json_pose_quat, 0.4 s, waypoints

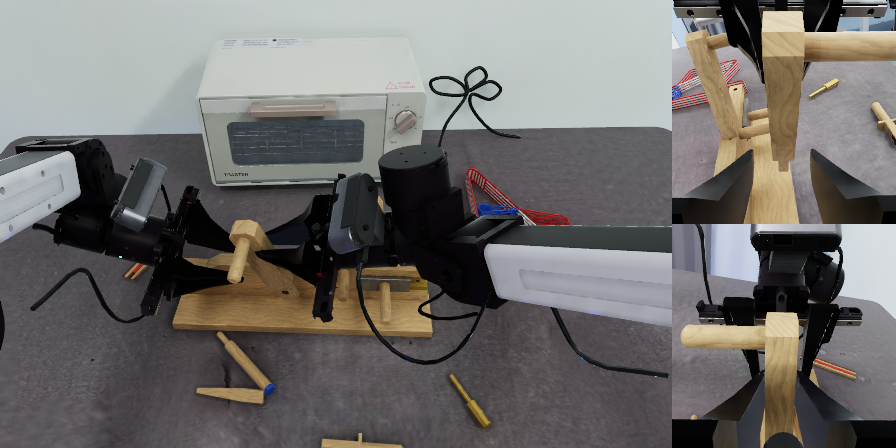R 367 93 191, 20 95 -25, 97 -16 19, 18. L 383 135 148, -10 -95 -31, -97 16 -20, 36. Camera -38 32 606, 73 -3 -69, -3 -100 0
{"right": {"position": [0.367, 0.093, 0.191], "rotation": [0.335, -0.563, -0.556, -0.512], "gripper": 0.018}, "left": {"position": [0.383, 0.135, 0.148], "rotation": [0.394, 0.475, -0.653, 0.438], "gripper": 0.036}}

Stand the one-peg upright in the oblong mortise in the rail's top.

{"right": {"rotation": [0.334, -0.563, -0.556, -0.512], "gripper": 0.000}, "left": {"position": [0.380, 0.099, 0.134], "rotation": [0.394, 0.479, -0.651, 0.437]}}
